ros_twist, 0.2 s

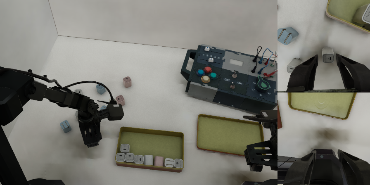R 105 -297 143, 0 0 -100, 1 -100 0, 52. L 252 202 38, 2 -1 -100, -97 -25 -1, 43. Camera -110 44 820, 57 0 -82, 0 -100 0

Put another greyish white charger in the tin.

right_twist: {linear: {x: 0.000, y: 0.000, z: 0.000}, angular: {x: 0.00, y: 0.00, z: 0.00}}
right_gripper: {position: 0.052}
left_twist: {linear: {x: 0.001, y: 0.000, z: -0.002}, angular: {x: 0.00, y: 0.00, z: 0.00}}
left_gripper: {position: 0.042}
